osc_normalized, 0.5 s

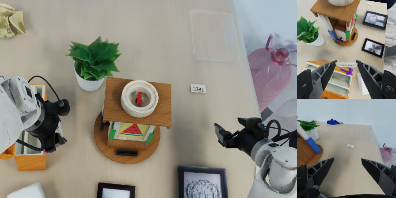R 452 -300 139, 77 23 -59, 26 -96 -3, 80. L 410 207 215, 12 -42 -90, -97 -25 -1, 55. Camera 11 193 1170, 45 -21 -87, -9 -98 19

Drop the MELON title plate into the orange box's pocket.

[0.000, 0.000, 0.000, 0.000, 0.000, 0.000, -1.00, 0.024, 0.145, -0.061, 0.062, 0.016, -0.151, 0.65]
